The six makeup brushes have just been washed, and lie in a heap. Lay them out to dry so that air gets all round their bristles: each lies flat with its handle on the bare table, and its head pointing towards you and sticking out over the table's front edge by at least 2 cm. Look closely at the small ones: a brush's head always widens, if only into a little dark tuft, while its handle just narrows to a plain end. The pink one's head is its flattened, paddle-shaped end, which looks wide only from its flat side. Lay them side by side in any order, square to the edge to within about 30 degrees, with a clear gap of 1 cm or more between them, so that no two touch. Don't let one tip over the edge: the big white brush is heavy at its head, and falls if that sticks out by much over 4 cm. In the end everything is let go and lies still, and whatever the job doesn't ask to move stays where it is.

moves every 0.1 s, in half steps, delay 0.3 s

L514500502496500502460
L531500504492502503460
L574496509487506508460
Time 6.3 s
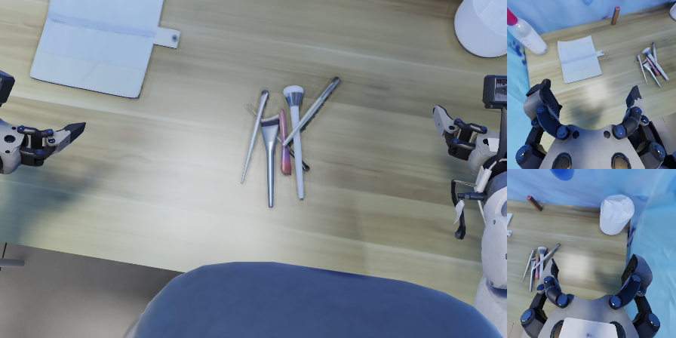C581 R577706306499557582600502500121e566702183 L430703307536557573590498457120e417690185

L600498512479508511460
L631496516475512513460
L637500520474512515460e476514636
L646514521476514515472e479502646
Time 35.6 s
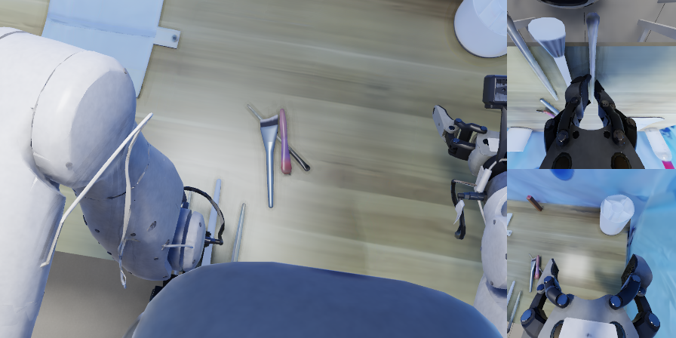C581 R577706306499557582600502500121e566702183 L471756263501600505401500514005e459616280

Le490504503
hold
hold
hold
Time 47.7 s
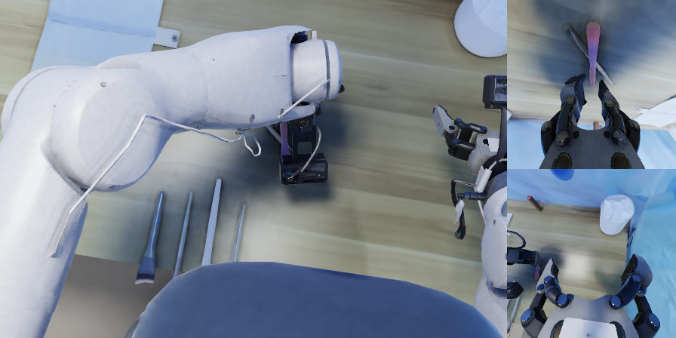C581 R577706306499557582600502500121e566702183 L512750308500600499400500493021e462633280

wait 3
L500506498
L502510500500502500500
L502518500
L502524500
L500522498
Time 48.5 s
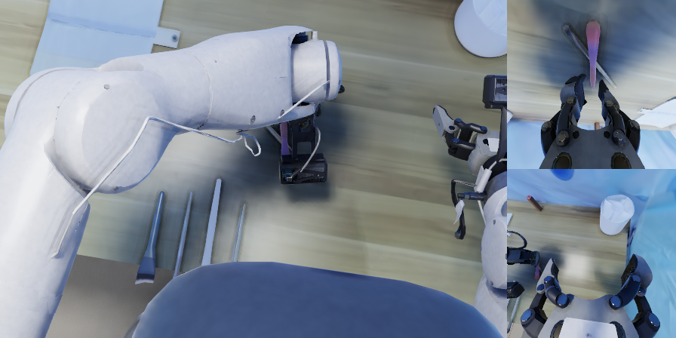C581 R577706306499557582600502500121e566702183 L512751308500600499400500493021e463633279

L500514498
L502506500500500500479
L502502500500502500479
L502500500500502500490
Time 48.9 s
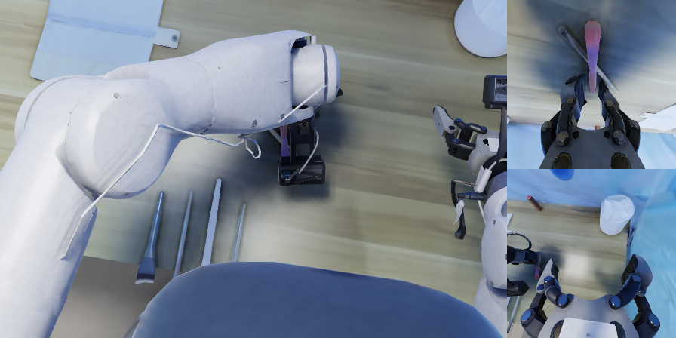C581 R577706306499557582600502500121e566702183 L512755308500600499400500494021e464637279

L502500500500500500493
L502500500502500500493
L502500500502500500493
L500490496
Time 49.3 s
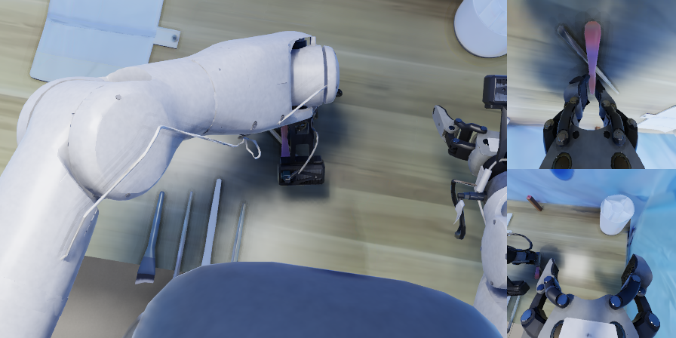C581 R577706306499557582600502500121e566702183 L512756308500600499400500494009e464637278

L500482498
L500462502
L500448504
L503454506
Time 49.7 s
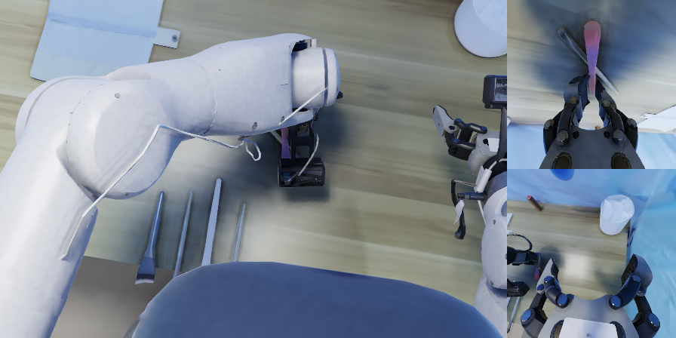C581 R577706306499557582600502500121e566702183 L512756308500600499400500495009e464637278

L503468506
L500484502
L500492502
L500496502
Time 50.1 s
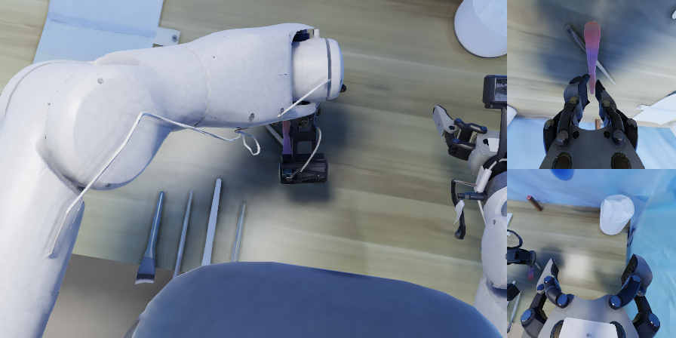C581 R577706306499557582600502500121e566702183 L512748308500600499400500495009e462630280

L500498502
hold
hold
hold
hold
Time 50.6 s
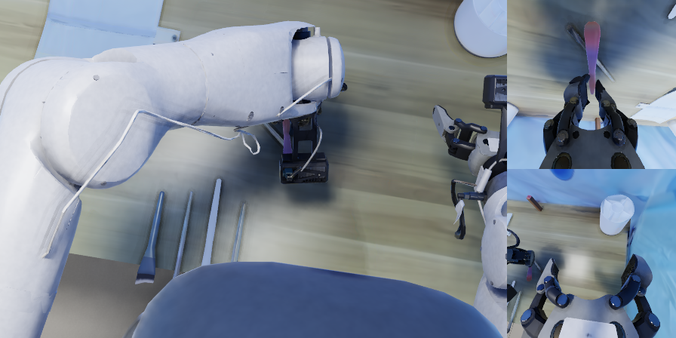C581 R577706306499557582600502500121e566702183 L512746308500600499400500495009e461628280

L497500488500502500493
L495500474
L489500441498506500493
L483498413498510500493
L480500388496514500493
L479500378496516500493
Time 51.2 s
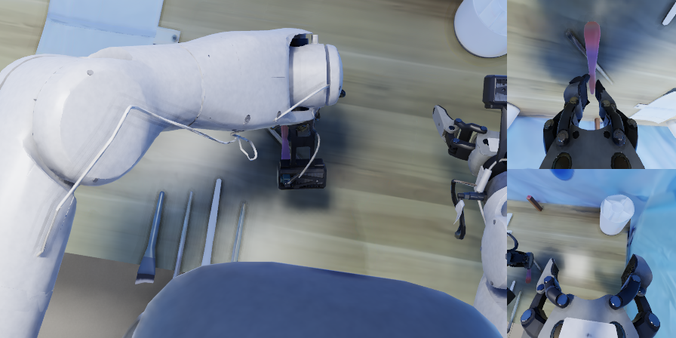C581 R577706306499557582600502500121e566702183 L511746305500600500400500496009e460627281

L477500374496516500493
L477498374496514500493e498482498
L478502382498514500493e508490497
L479506390498514500493
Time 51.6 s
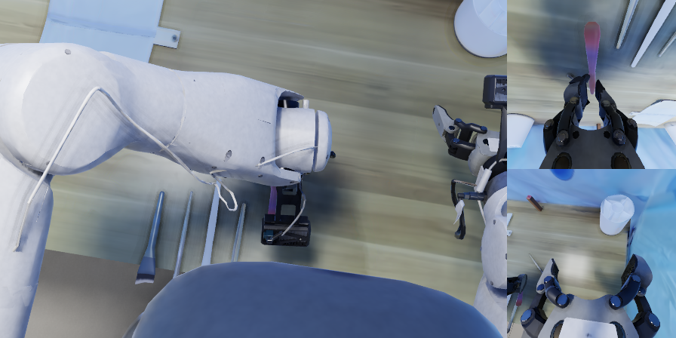C581 R577706306499557582600502500121e566702183 L507746286499600499400499503009e456623282

L484522417498510500493
L489536441498506500493
L492546471
L496550484
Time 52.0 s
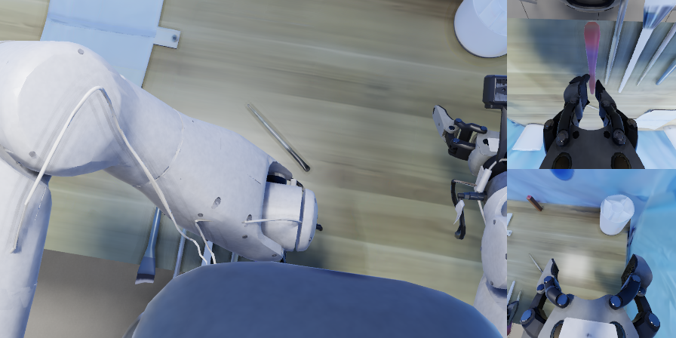C581 R577706306499557582600502500121e566702183 L503747262499600498401499513009e456622281

L500538498
L500524496
L500512498498500500514
L500506498498502500513
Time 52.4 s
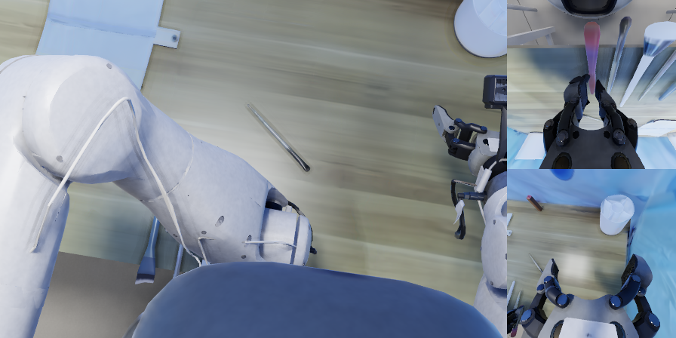C581 R577706306499557582600502500121e566702183 L502755256499600498401499515009e459628281

L500504500500500500510
hold
hold
hold
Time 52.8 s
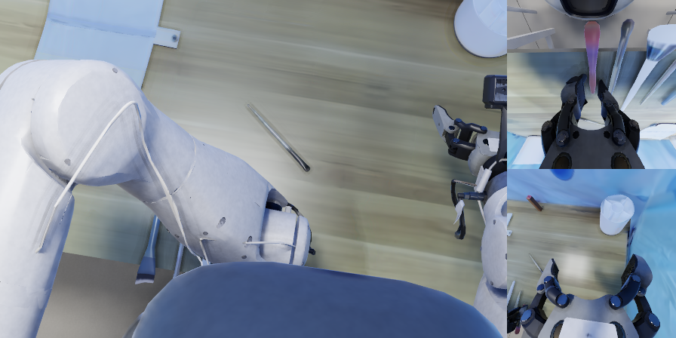C581 R577706306499557582600502500121e566702183 L501757256499600497401499515019e459630281

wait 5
L500490500
L500482500
L503464506
L503452512500496500500
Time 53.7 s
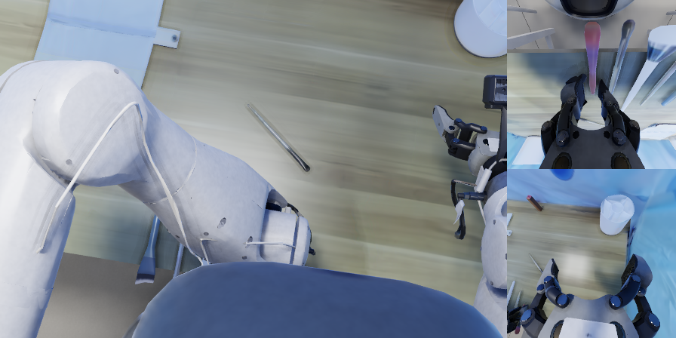C581 R577706306499557582600502500121e566702183 L501757256499600497401499515020e459630281

L511460537502480498500
L515476559502466498500
L521488592502450500500
L528494613502438500500
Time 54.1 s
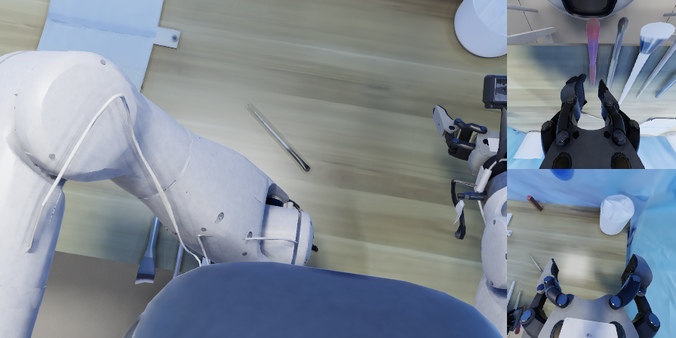C581 R577706306499557582600502500121e566702183 L502751257499600497401499514020e458626281

L531498625504432500500
L529498621504432500500
L527502609502440500500
L524506596502448500500
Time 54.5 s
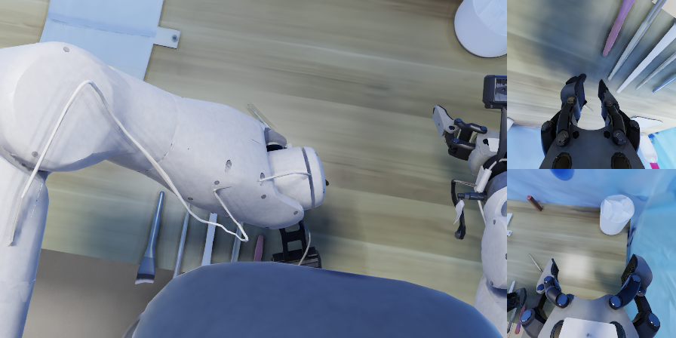C581 R577706306499557582600502500121e566702183 L507748276500600497403499474020e454626282

L518518562500464500500
L513526537500480500500
L505524511500492500500
L502518502
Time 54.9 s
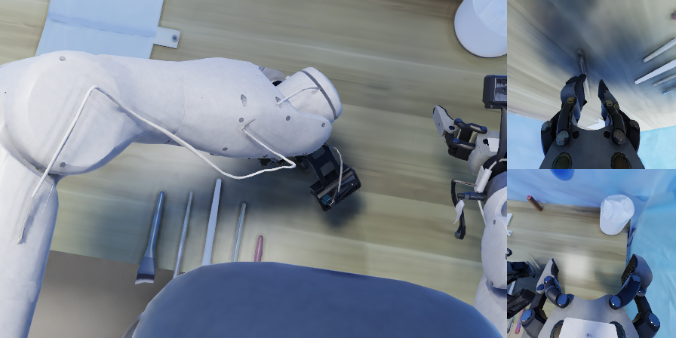C581 R577706306499557582600502500121e566702183 L512749297500600499421500438020e455632282

L500508498
hold
hold
hold
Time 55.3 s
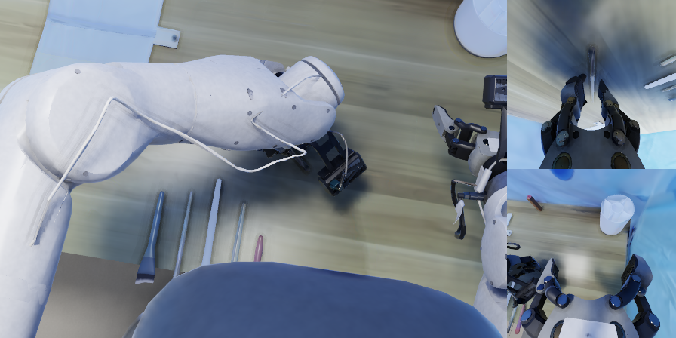C581 R577706306499557582600502500121e566702183 L513753300500600499425500433020e457636281

L500504500
L502506498
L502514498
L502520500
L500518500
L500512500
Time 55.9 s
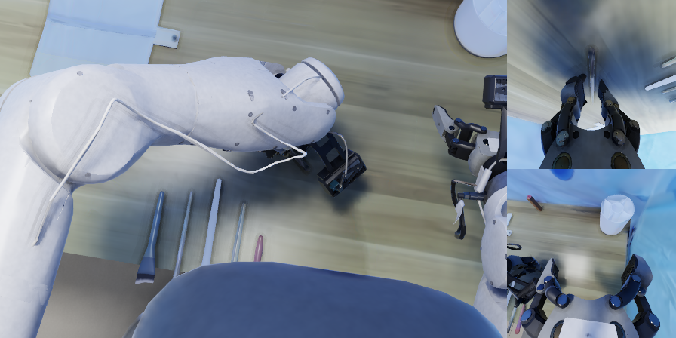C581 R577706306499557582600502500121e566702183 L513754300500600499425500433020e458637280

L500506500500500500480e510496497
L500502500500500500480e510494499
L498498504500500500490
L498498504
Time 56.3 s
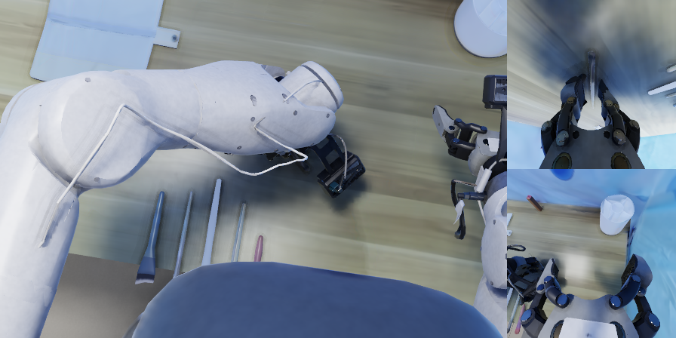C581 R577706306499557582600502500121e566702183 L513757299500600499425500433015e459639280

L498498504
hold
L500490502
L500482502
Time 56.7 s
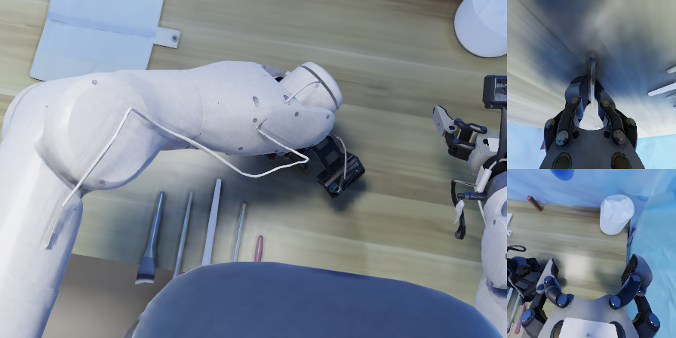C581 R577706306499557582600502500121e566702183 L513758299501600499425500433005e459638280

L500464500
L500450498
L502456500
L502470500
L500486496
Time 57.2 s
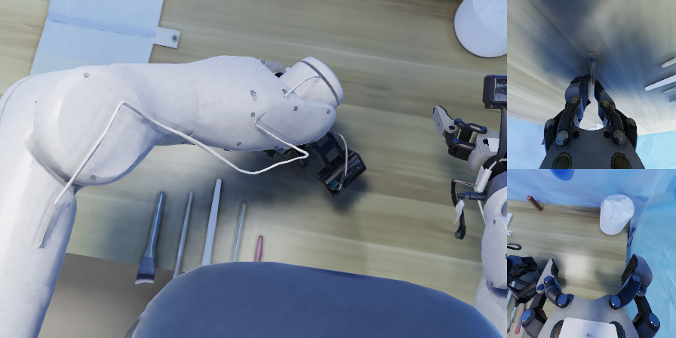C581 R577706306499557582600502500121e566702183 L513753300500600499426499433005e458635280

L500494498
hold
hold
hold
